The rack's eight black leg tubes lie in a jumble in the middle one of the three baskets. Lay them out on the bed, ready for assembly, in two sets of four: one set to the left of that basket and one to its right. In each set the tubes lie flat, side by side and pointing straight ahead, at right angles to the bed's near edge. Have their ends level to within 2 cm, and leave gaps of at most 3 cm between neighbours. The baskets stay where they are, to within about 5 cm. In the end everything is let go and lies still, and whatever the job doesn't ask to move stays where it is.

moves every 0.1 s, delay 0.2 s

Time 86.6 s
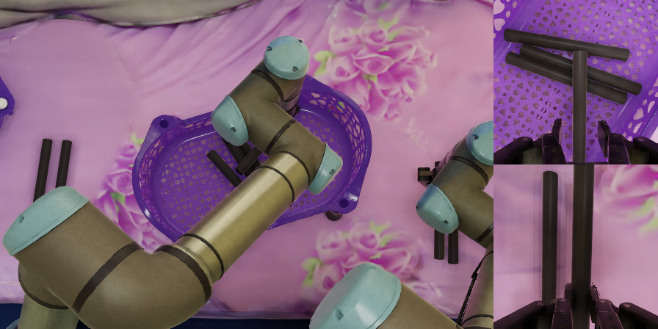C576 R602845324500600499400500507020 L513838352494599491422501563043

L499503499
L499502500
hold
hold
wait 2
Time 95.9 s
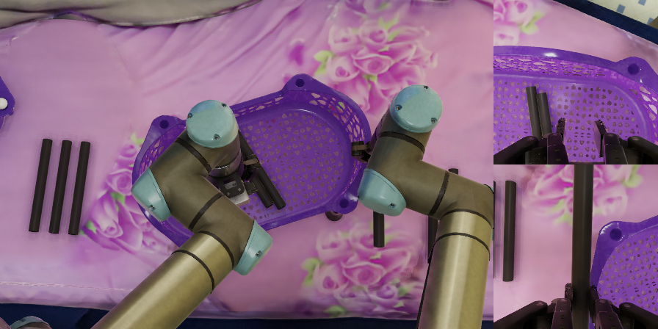C576 R569823330500600500400500504020 L496824317506599489408501461034

R544543497 L550533498498492499500
R529541498 L536534498498492499500
R511531499 L516527500498494500500
R506522500 L509520499499496500500
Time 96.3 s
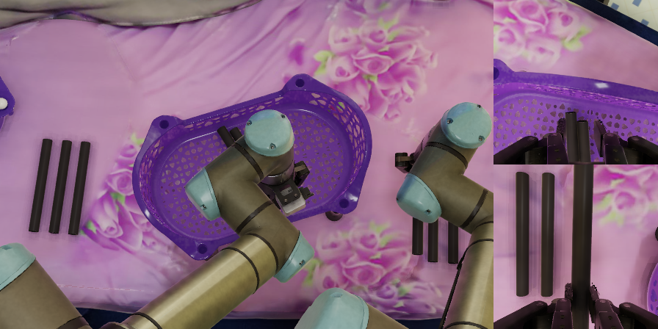C576 R589836329500600500400500506020 L517834315508599486413501451034

R501510500 L501510500
R501505500 L501505499
hold
hold
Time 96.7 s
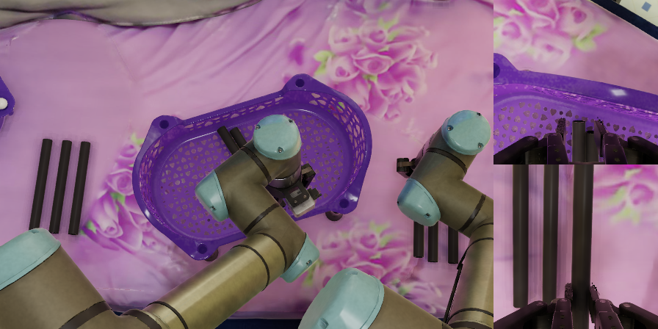C576 R591844329499600500400500506020 L521840315509599486415500447034

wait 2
R500507499 L500509500
R500513500 L500518500
R500520500 L500528500
R500523500 L500531499
R500521499 L500528499
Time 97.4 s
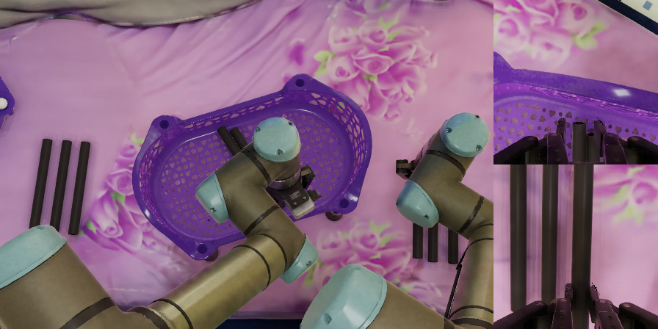C576 R592847329500600500400500506020 L521844314509599486415500447034

R500517500 L500523499
R500510500 L499514501
R500507500 L498510502
R500502500500500500514 L497504504
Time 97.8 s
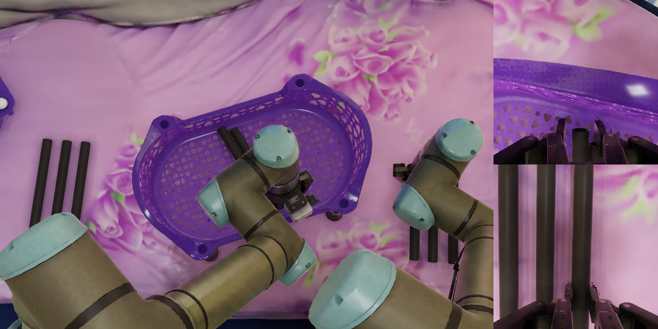C576 R592854328500600500400500506020 L521854314509599486415500447034

R500501500500500500508 L496502505
R500500500500500500508 L498500504500500500466
L499499503500500500466
L500500501500500500467
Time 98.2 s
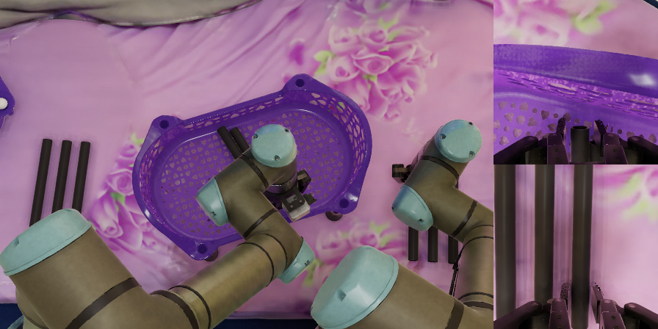C576 R592855328499600500400499506028 L520855315509599485415500447034

L500500501500500500481
L500500501500500500482
L500500501500500500482
R500495500 L500494500500501500490
R500490500500498500500 L500488500500502500490
R499475501500495500500 L500472500500505500490
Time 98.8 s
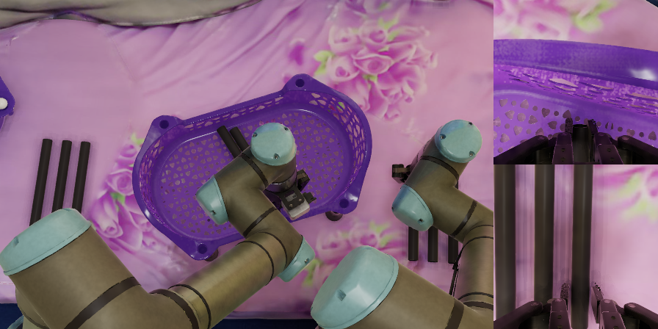C576 R592855328499600500400499506027 L520855316509599485415500447019

R499464501500492499500 L499460501500507500490
R488449502500491499514 L487443498501509499490
R477443501500491500514 L475436496501509499490
R459445503501491500513 L455438492501509499490
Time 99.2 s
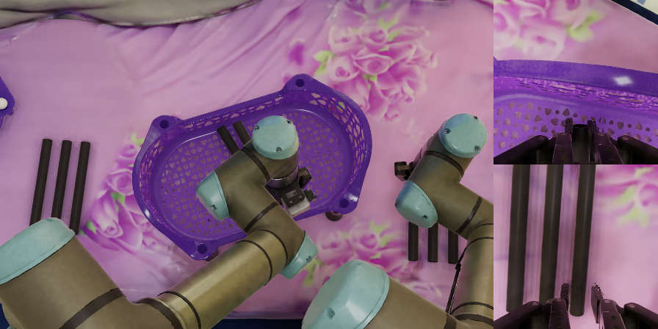C576 R591846328500600499400500500028 L519845316508598484412499453019

R449453503501491500500 L443448489500509500490
R438466504500490500500 L430462486500509500490
R435472504500490500500 L426470485500510500490
R431481504500491500500 L423480485500510500490
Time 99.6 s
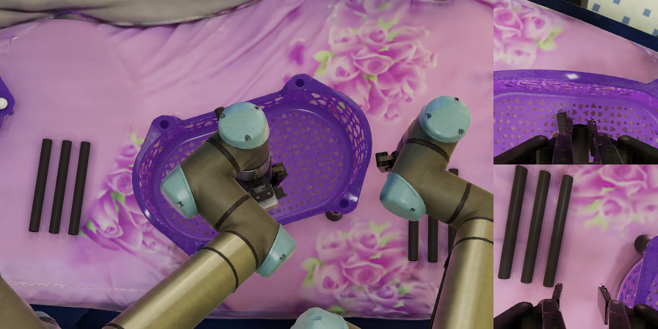C576 R576828330500600500401500488042 L502824313507598484407500463019

R430484503501491500500 L422484485500509500490
R429489503500491500500 L421491484500509500490
R429492503500490500500 L420493484501509500490
R429495504500491500500 L420497484500510500490
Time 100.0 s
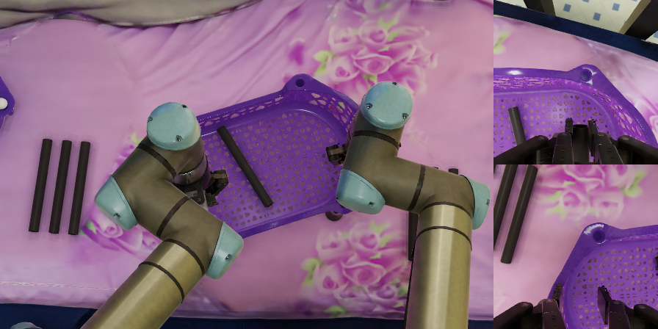C576 R552821332500600500403500476042 L474817309505598483403500475019

R429499504500491500500 L420499484500509500490
R429505504500491500500 L423511484500509500490
R429511503500490500500 L425521484501509500490
R438526503500491500500 L438541487500509500490
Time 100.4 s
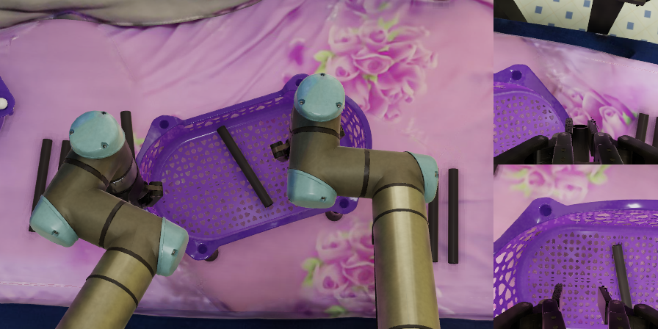C576 R526819334500600500406500465042 L445816304503598483401500487019

R446537503500491500500 L449554490500509500490
R465543502500491500500 L470558493500509500490
R479541500500491500500 L483550496500509500490
R493530499500493500500 L495534498500507500490
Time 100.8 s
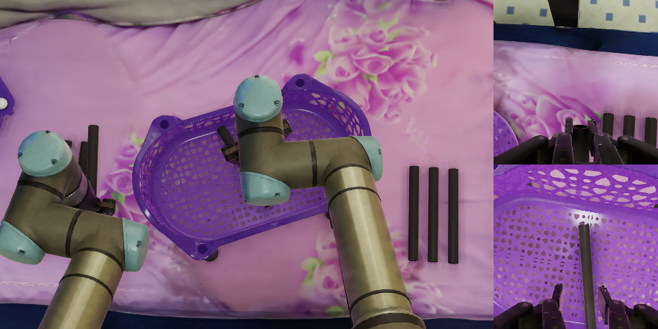C576 R504829336500600500411500454042 L423831301501599483400501498019

R496521499500495500500 L497524499500504501490
R499509499 L499510499
R499505499 L500505499
hold
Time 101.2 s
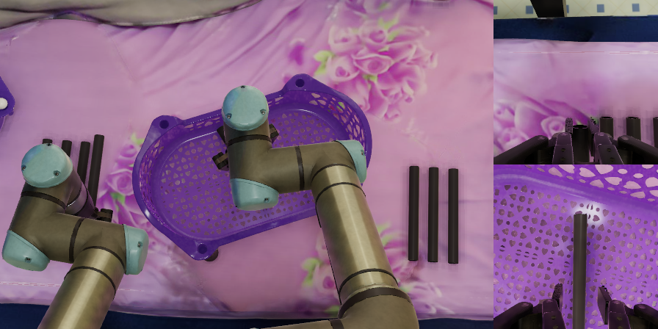C576 R501839337500600500415500447042 L420843300499599483400500506019

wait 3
R499509500 L500506500
R499518501 L500513500
R499528500 L500521500
R500530500 L500524500
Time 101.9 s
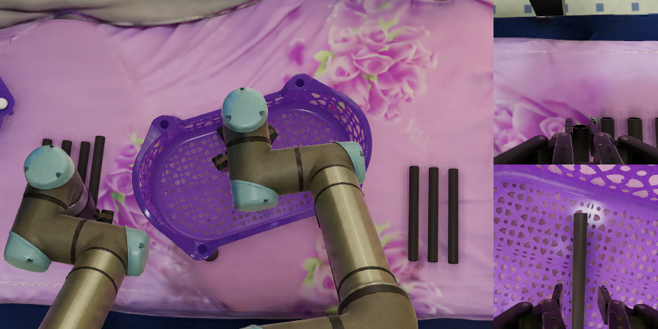C576 R500842337500600500415500447042 L420845300499599484400500506019

R500528500 L500521500
R500522500 L500517499
R500514500 L500511499
R500509500 L500508499
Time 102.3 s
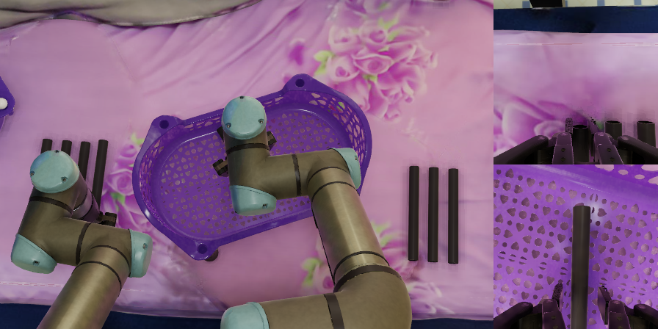C576 R500852337500600500415500447042 L420853300499599484400500506019

R500503500500500500460 L500503500499500500514
R500501500500500500460 L500501500499500500510
R500499500500500500460 L500500500499500500510
R500499500500500500477
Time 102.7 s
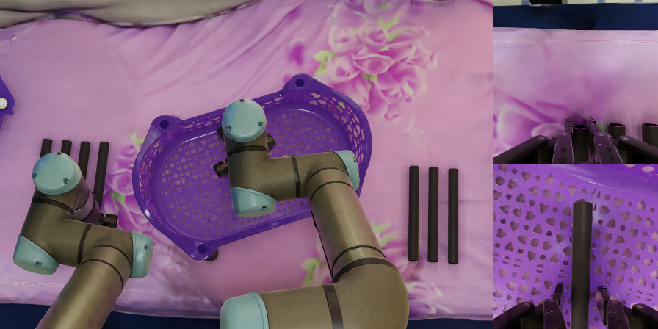C576 R500855337500600500415500447031 L420855300499599483400500506022

R500499500500500500480
R500499500500500500480
R500499500500500500480
R500493501 L499492500
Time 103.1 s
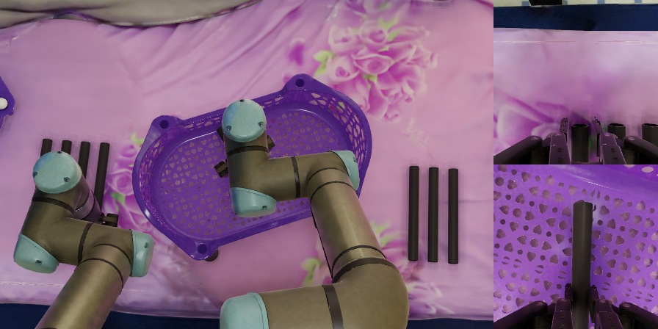C576 R500855337500600499415500447020 L420855300499598483400500506028

R500488501 L499483500
R500472501 L500459501
R500461500 L500443501
R509443498 L501431501501500500540
R518434496 L500431501501500500540
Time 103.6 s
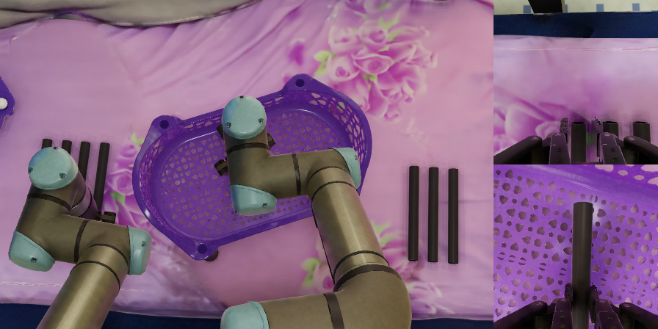C576 R500849337500600499415499447020 L420846300499598482400500506028

R540437491500502500490 L500447501501500500540
R554448487500504500490 L500464501501500500540
R570467482500509500490 L500486499500500500535
R574478481500512500490 L500493500500500500522
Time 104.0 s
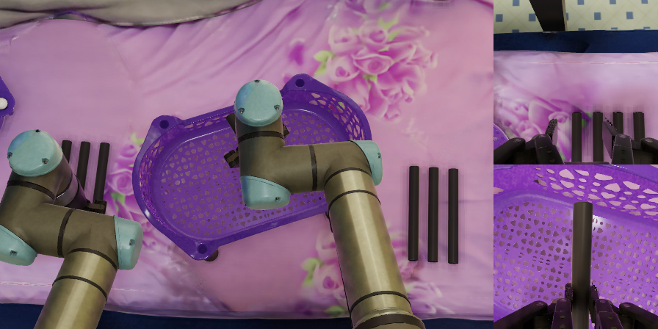C576 R509827334500600499415499448020 L420824300499598483400500506059

R578491480500514500490 L500500500500500500510
R578496480500515500490
R578500479500515500490
R579500480500515500490
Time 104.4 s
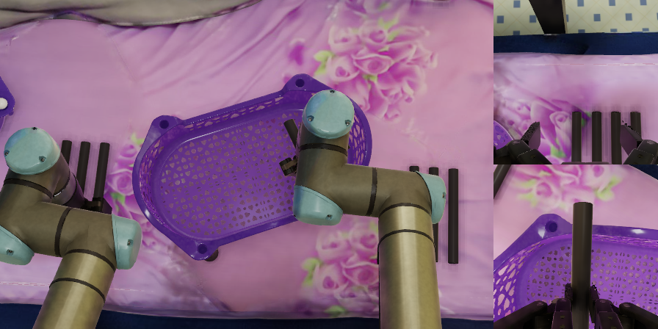C576 R536819326500600499408500461020 L420822300499599483400500506088

R578502480500515500490
R578505481500515500490
R562528484500515500490
R547550488500515500490
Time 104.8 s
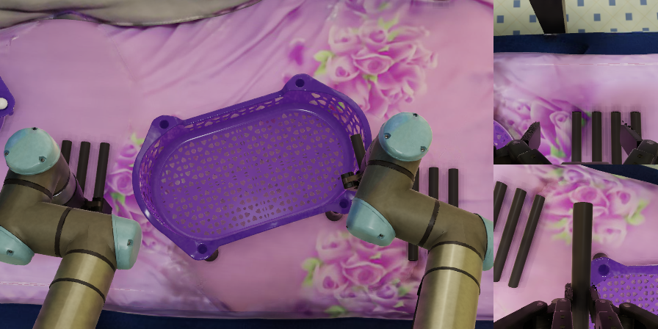C576 R564820318500600499402499479020 L420822300499599483400500506088

R524560493500515500490
R513553496500515500490
R503536498500511500490
R502525499500507500490
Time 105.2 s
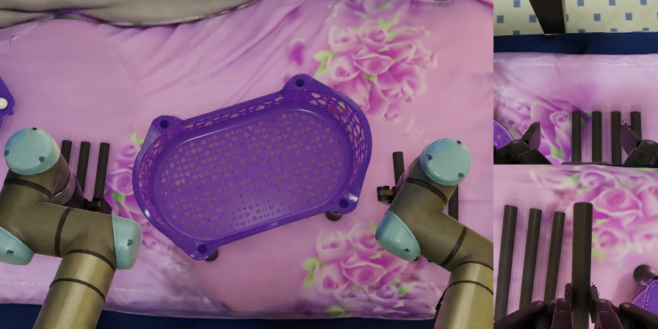C576 R579835313500600500400500498019 L420822300499599483400500506088

R501511500
R500506499
hold
hold
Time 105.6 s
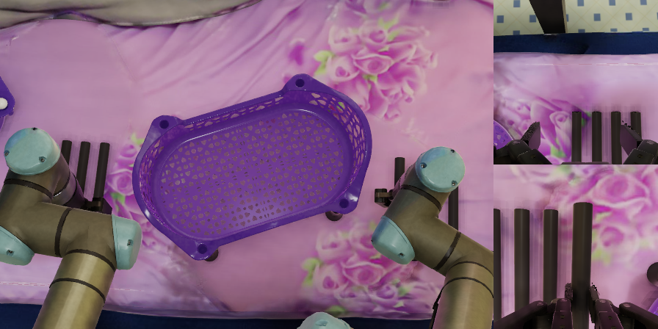C576 R580843313500600500400500506019 L420822300499599483400500506088

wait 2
R501507500
R501513500
R500521500
R500524499
R500522499
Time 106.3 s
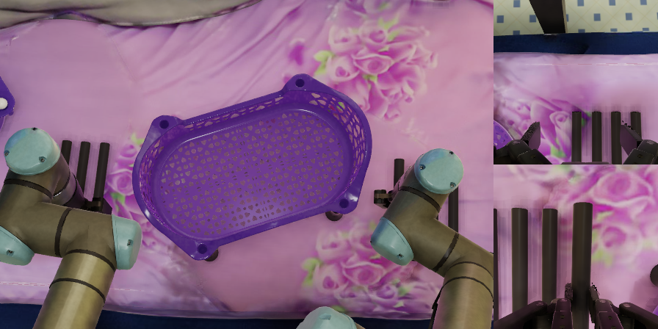C576 R580846313500600500400500506019 L420822300499599483400500506088

R500518499
R500511500
R500508500
R500503500499500500514
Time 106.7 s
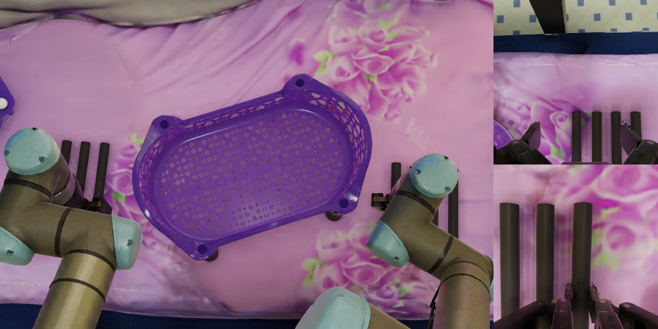C576 R580853313500600500400500507019 L420822300499599483400500506088

R500502499499500500508
R499500500500500500508
hold
R499492500
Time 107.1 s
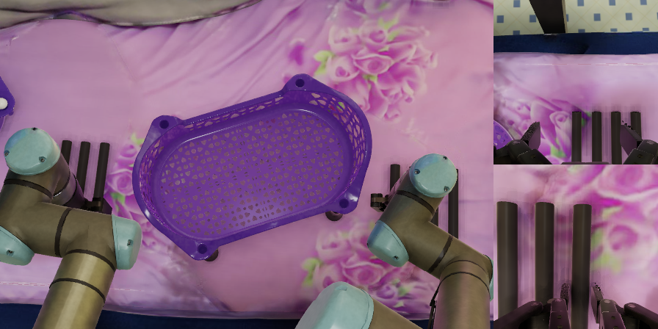C576 R580855313500600500400500507028 L420822300499599483400500506088

R500483500
R500460500
R501444501
R501431501500500500540
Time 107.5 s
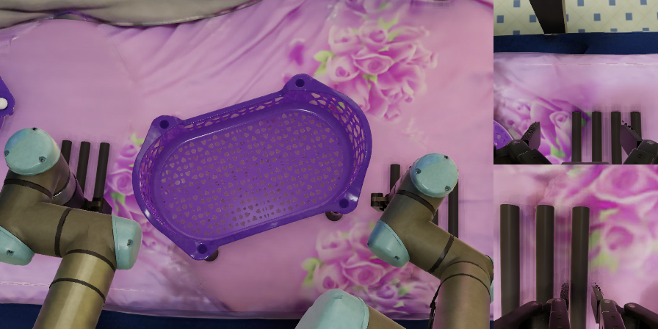C576 R580851313500600500400500507027 L420822300499599483400500506088

R500432501500500500540
R500448500500500500540
R500465500500500500540
R500485500500500500531
